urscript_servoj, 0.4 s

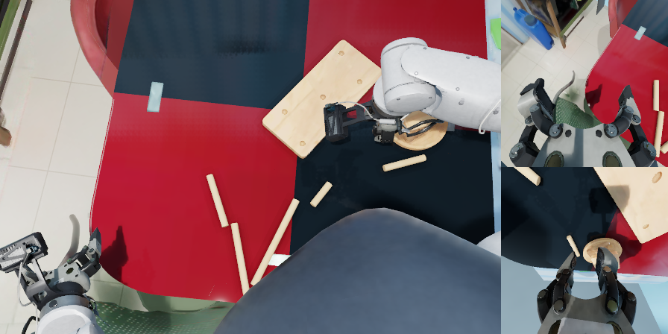R joints -58 -11 53 -115 -20 -23 88, 298 -392 117, -5 -7 -100, 83 -56 0, 38. L joints 90 -85 -94 -126 78 -7 -65, 452 251 185, 79 -11 -60, -14 -99 0, 121. Camera 192 19 997, 22 -16 -96, -59 -81 0
servoj([-1.0046, -0.1916, 0.9172, -2.0041, -0.3465, -0.4031, 1.5276]) # right
rq_move(175) # right
servoj([1.5666, -1.4753, -1.6456, -2.2075, 1.3617, -0.1301, -1.1261]) # left
rq_move(0) # left

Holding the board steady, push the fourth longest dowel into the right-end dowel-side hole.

servoj([-1.0753, -0.1620, 0.8305, -2.0630, -0.4931, -0.4283, 1.4750]) # right
rq_move(179) # right
